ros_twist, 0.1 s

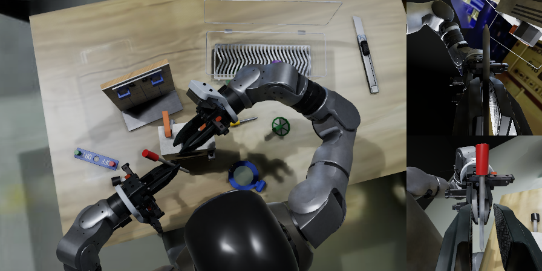R 207 7 230, -23 97 -6, 84 17 -52, 18. L 183 37 194, 17 -98 -8, 84 19 -51, 6. Camera 100 19 931, 15 -8 -99, -46 -89 0

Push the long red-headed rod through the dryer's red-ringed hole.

right_twist: {linear: {x: 0.000, y: 0.000, z: 0.000}, angular: {x: 0.00, y: 0.00, z: 0.00}}
right_gripper: {position: 0.018}
left_twist: {linear: {x: 0.000, y: 0.000, z: 0.000}, angular: {x: 0.00, y: 0.00, z: 0.00}}
left_gripper: {position: 0.000}
